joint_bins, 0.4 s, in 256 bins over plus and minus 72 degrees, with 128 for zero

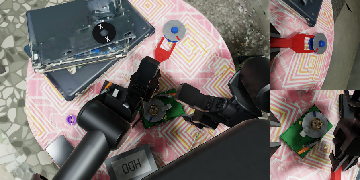R joints -33 -69 85 -140 -81 38 -49, 176 -156 103, 26 22 -94, 64 -77 0, 29. L joints -19 21 -62 -101 29 40 11, 347 -117 71, 45 -61 -65, -80 -59 1, 20. Camera 153 42 910, 19 -9 -98, -44 -90 0

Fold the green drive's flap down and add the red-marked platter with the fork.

128 128 128 128 128 128 128 71 128 127 127 131 127 126 127 21
